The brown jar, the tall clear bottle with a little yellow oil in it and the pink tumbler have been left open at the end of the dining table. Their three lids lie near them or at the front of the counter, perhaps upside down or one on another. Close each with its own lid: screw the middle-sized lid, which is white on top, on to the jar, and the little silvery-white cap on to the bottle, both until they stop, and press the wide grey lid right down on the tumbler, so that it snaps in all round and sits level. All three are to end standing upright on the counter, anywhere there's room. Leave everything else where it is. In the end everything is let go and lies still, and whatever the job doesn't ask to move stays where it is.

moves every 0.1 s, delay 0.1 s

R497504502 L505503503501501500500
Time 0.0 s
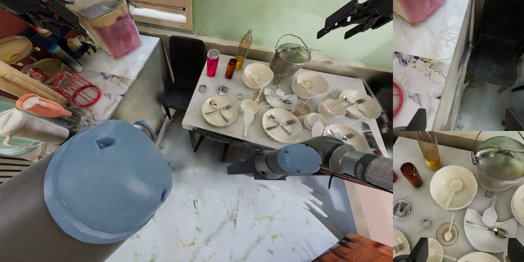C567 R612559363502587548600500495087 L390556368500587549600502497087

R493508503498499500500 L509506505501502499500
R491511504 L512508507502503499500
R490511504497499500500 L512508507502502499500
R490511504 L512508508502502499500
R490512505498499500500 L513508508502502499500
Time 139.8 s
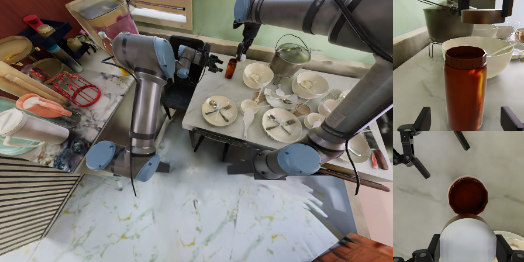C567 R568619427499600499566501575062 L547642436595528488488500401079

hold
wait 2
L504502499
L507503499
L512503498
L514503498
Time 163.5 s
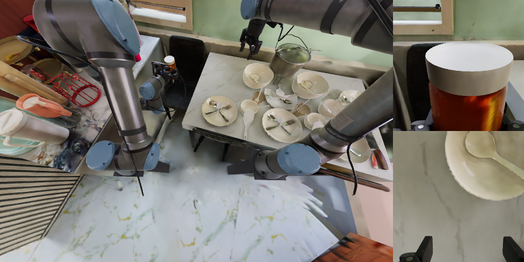C567 R570613421500600500538500408079 L455634425531527591595499468061

L483496499501494500490
L482496499501494500490
L483496499501494500490
L483496499501494500490
L484496498501495500490
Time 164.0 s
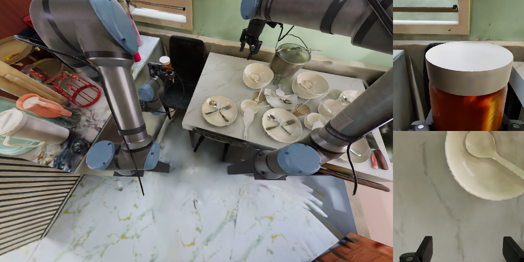C567 R570613421500600500538500408079 L448633424522527594597499478061

L483496498501495500490
L483496498501495500490
L483496499500494500490
L483496499501494500490
L483496499501494500490
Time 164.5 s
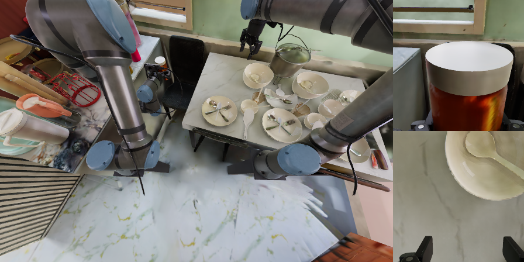C567 R570613421500600500538500408079 L440633423514527595599499486061

L482497498501494500490
L483498498500494500490
L483497498500494500490
L484496499501495500490
L483496498501495500490
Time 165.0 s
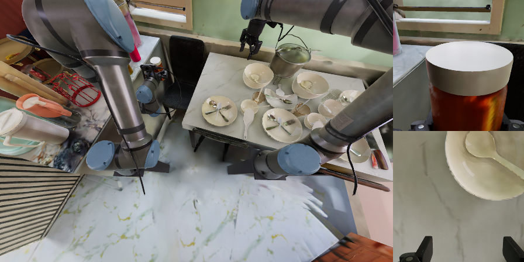C567 R570613421500600500538500408079 L433633422505527596600499495061

L483496498501494500490
L482498498501494500490
L483497498501494500490
L483497498501495500490
L483498498500494500490
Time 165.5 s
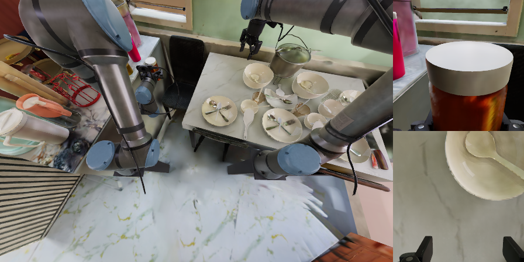C567 R570613421500600500538500408079 L425633421497527596600499504061

L483497499501494500490
L483497498501494500490
L483497498501495500490
L483498497500495500490
L483498498500494500490
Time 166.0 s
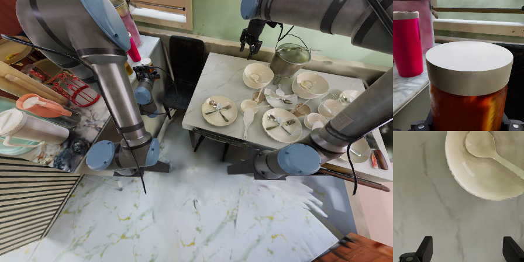C567 R570613421500600500538500408079 L417633420488527596599499512061

L483497498501494500490
L483497498501494500490
L483497498501495500490
L483499497500495500490
L483498498500494500490
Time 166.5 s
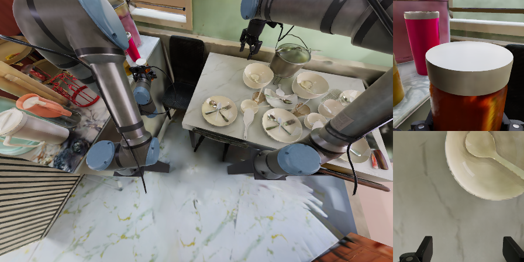C567 R570613421500600500538500408079 L410633419480527594598499521061

L483497497501494500490
L483497498501494500490
L483497498501495500490
L483499498500494500490
L483498497500494500490
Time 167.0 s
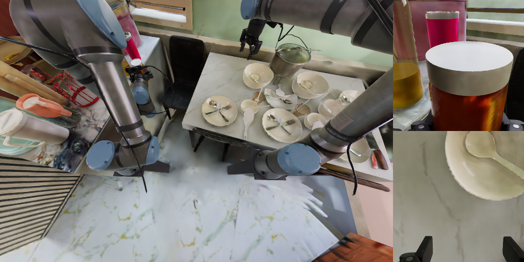C567 R570613421500600500538500408079 L402632418472527592595499530061

L483498497501494500490
L483497498501495500490
L483498498501495500490
L483498498500495500490
L483497497501494500490
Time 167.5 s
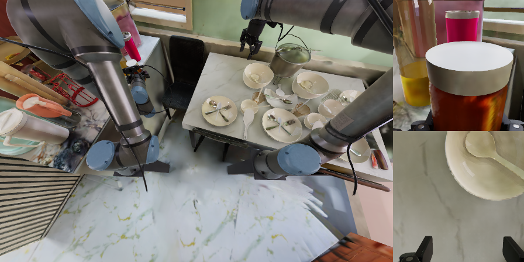C567 R570613421500600500538500408079 L395633416464527589593499538061

L483497497501494500490
L483497497501494500490
L482499498500494500490
L482499498500494500490
L483498498501495500490
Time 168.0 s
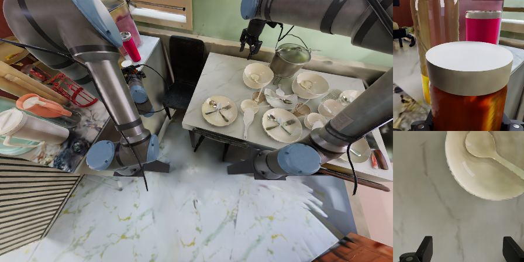C567 R570613421500600500538500408079 L387633415456527585589499546061

L484497497501495500490
L483497497501495500490
L483498497500494500490
L482498497501494500490
L483498497501494500490
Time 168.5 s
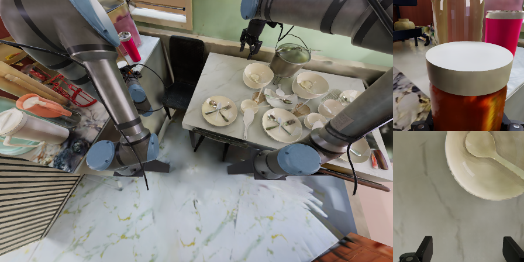C567 R570613421500600500538500408079 L380633413449527582584498553061

L483498497501494500490
L483498497500494500490
L484498498500495500490
L483498497501494501490
L484498497501494501490
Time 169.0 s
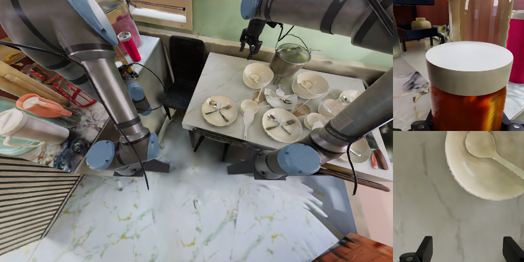C567 R570613421500600500538500408079 L373633412442527577580498561061

L483498497501493500490
L483499497500494500490
L482498497501494500490
L483498497501494500490
L484499497500494500490
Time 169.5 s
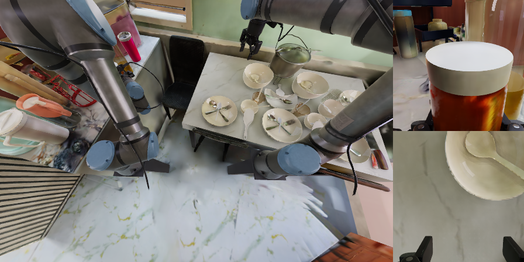C567 R570613421500600500538500408079 L365633410435527571573498568061

L488499498500495500490
L489499498500495500490
L490499498501495500490
L489499498501495500490
L490500498501495500490
